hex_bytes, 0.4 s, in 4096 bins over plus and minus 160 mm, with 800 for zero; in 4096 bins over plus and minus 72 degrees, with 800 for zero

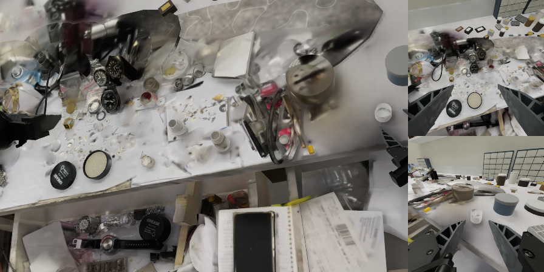R 36 704 297, -48 34 81, 86 0 51, 44. L -551 525 334, 11 81 58, 98 2 -21, 83. Camera 725, -37 84 40, 92 40 0

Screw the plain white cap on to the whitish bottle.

8097F49278008008007BC800800800800800800000
